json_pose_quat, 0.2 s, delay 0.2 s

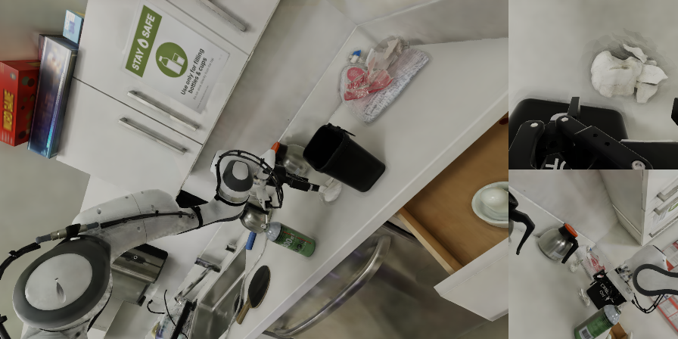R 666 8 84, 17 -17 -97, 71 71 -1, 88. Camera 200 -488 454, 61 75 -23, 23 -46 -86
{"arm": {"position": [0.666, 0.008, 0.084], "rotation": [0.110, 0.380, 0.917, -0.049], "gripper": 0.088}}

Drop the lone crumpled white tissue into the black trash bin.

{"arm": {"position": [0.679, 0.007, 0.027], "rotation": [0.081, 0.380, 0.921, -0.036]}}
